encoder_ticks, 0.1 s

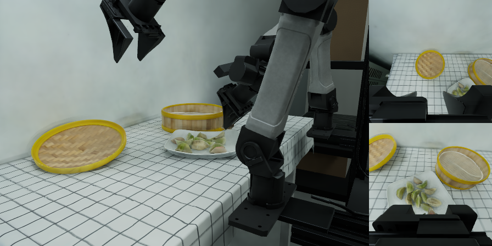R joints 69 105 71 -40 45 63, 220 4 77, 73 -8 -68, -4 -100 7, 24. L joints 0 74 84 -51 1 0, 333 303 290, 75 -2 -66, -1 -100 2, 72. Camera -154 813 303, 54 -81 -24, -83 -55 -1
2830,3248,2857,1597,2561,2763,24,2047,2893,3004,1465,2060,2046,72

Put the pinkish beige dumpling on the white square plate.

2852,3262,2809,1717,2552,2757,8,2047,2893,3004,1465,2060,2046,73
